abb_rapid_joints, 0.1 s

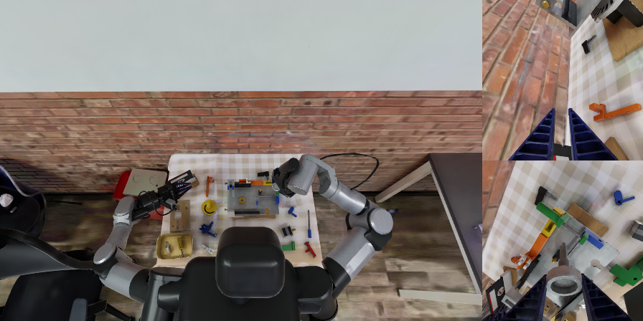R joints -74 -68 39 -114 -88 92 27, 392 -159 311, 26 12 -96, -78 -56 -28, 40. L joints -24 60 -32 -62 -18 -62 84, 447 242 179, 44 -88 -18, -53 -9 -84, 18. Camera 25 -4 1296, 45 0 -89, -1 -100 0
T_ROB_R: MoveAbsJ [-74.3,-67.9,39.1,-113.9,-88.2,92.5,27.4], vmax, fine, tool0;
T_ROB_R: g_MoveTo 40.3;
T_ROB_L: MoveAbsJ [-24.0,60.5,-32.0,-62.1,-17.9,-61.8,84.4], vmax, fine, tool0;
T_ROB_L: g_MoveTo 17.6;

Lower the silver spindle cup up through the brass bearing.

T_ROB_R: MoveAbsJ [-76.3,-66.0,40.0,-112.1,-89.1,93.7,29.2], vmax, fine, tool0;
T_ROB_R: g_MoveTo 26.0;
T_ROB_L: g_MoveTo 16.7;
